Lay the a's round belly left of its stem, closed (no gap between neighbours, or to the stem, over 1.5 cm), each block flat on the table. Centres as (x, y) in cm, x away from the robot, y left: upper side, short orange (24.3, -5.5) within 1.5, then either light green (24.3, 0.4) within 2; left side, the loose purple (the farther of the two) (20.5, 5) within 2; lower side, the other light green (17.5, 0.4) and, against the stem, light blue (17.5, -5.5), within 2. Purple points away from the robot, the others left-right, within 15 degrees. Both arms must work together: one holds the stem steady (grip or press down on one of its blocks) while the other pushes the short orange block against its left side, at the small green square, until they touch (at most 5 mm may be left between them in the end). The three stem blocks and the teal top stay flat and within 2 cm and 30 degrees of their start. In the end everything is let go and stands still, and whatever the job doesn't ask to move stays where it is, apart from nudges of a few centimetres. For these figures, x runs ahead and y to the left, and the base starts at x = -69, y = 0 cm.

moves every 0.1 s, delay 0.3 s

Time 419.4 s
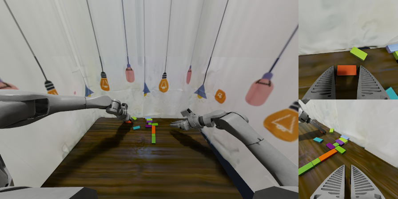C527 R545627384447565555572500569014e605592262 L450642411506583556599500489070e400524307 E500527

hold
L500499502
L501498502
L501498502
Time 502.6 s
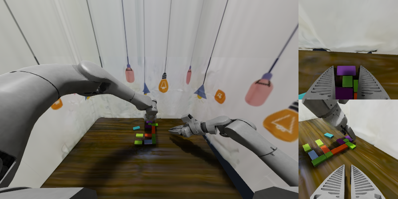C527 R541630373443564551566500575015e610589253 L500640411497583556600500506071e454510325 E500527

L499504503e496506501
L497505502
L496504502
L497502502
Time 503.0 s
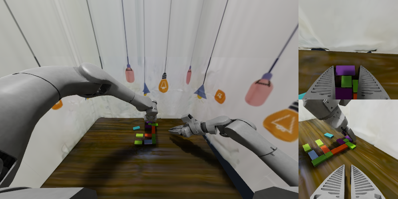C527 R541630373443564551566500575015e610589253 L501641412497582557600500505071e454512325 E500527

L498500502
L498500502
L498499502
L498499502
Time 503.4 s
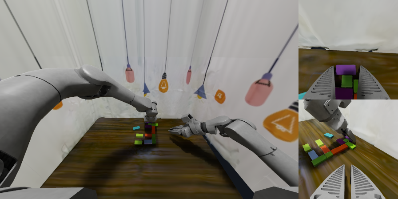C527 R541630373443564551566500575015e610589253 L501643411497583556600500506071e454513325 E500527

L499499502
hold
hold
hold
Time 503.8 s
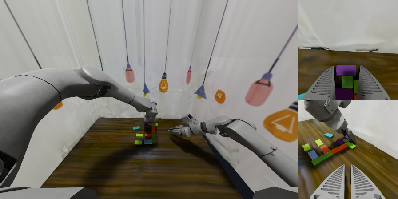C527 R541630373443564551566500575015e610589253 L500643412497582557600500506071e454513325 E500527

hold
L500500500500501500478
L500500500500501500478
L500500499500500499490
L501500499500500499493
